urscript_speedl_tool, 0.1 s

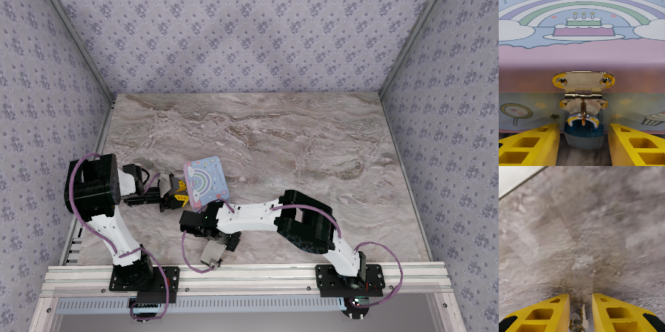R -67 945 278, 9 99 12, -89 2 46, 15. L -217 938 438, 89 38 26, 28 -1 -96, 34. Camera 958, 0 86 50, 100 0 0

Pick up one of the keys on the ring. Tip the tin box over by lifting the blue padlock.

speedl(in_tool([0.000, 0.000, 0.000, -0.03, 0.01, -0.06]), a=5) # right
rq_move(231) # right
speedl(in_tool([0.002, 0.002, -0.004, 0.00, 0.00, 0.00]), a=5) # left
rq_move(178) # left
